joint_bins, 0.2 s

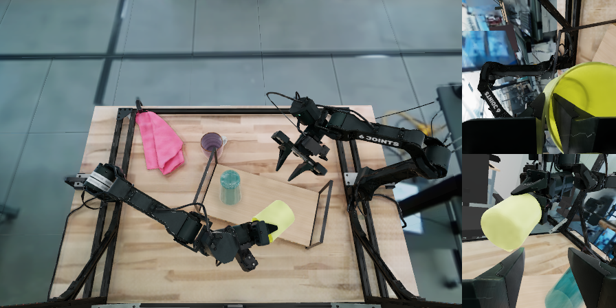R joints -28 75 53 -27 -76 -67, -12 -143 269, -77 61 -17, 54 77 34, 42. L joints -29 117 98 -4 -40 85, -170 -96 273, 24 -93 -27, 9 30 -95, 7. Camera -303 13 1038, 42 0 -91, 0 -100 0

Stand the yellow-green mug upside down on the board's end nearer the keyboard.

127 129 130 126 129 127 134 127 129 114 188 102 205 0
